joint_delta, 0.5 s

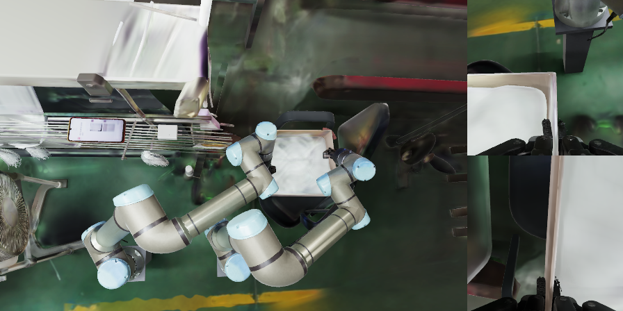R joints 28 -80 98 -126 -70 -64, 492 -684 638, 43 -9 -90, -8 99 -13, 6. L joints 30 -53 57 -85 -116 -51, 369 -351 606, -45 -8 -89, 8 99 -13, 6. Camera 232 -97 1800, 20 -12 -97, -3 -99 11

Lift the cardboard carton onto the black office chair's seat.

R478567449529537531494 L497641219707544530494
